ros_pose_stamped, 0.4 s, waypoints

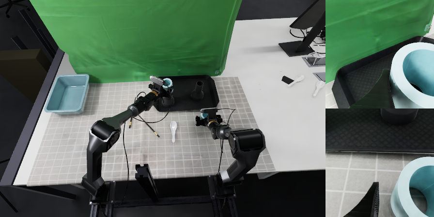R 361 -272 56, 76 5 -64, 6 -100 0, 91. L 507 -52 187, 78 -54 -33, -57 -82 1, 63. Camera -146 -21 950, 55 0 -84, -4 -100 -2
right_pose: {position: {x: 0.3610, y: -0.2724, z: 0.0564}, orientation: {x: -0.906, y: -0.027, z: -0.421, w: 0.014}}
right_gripper: {position: 0.0908}
left_pose: {position: {x: 0.5067, y: -0.0523, z: 0.1873}, orientation: {x: 0.779, y: -0.241, z: 0.552, w: 0.175}}
left_gripper: {position: 0.0627}

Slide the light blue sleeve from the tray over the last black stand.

right_pose: {position: {x: 0.3622, y: -0.2730, z: 0.0563}, orientation: {x: -0.906, y: -0.028, z: -0.423, w: 0.011}}
right_gripper: {position: 0.0222}
left_pose: {position: {x: 0.5104, y: -0.0585, z: 0.1801}, orientation: {x: 0.810, y: -0.253, z: 0.503, w: 0.162}}
left_gripper: {position: 0.0223}
